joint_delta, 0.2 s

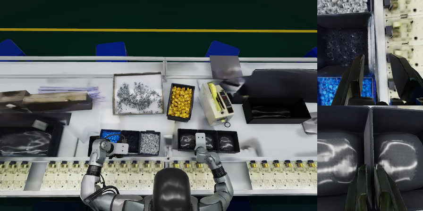R joints -37 -35 12 -7 78 63 -50, 331 -172 100, 62 -7 -78, -1 -100 8, 7. L joints -31 79 -12 5 -14 3 -86, 248 236 164, 4 -46 -89, -100 4 -7, 33. Camera 17 56 1131, 47 0 -88, 3 -100 1

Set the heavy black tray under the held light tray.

R497498497497500500498493 L502507508496494500510499
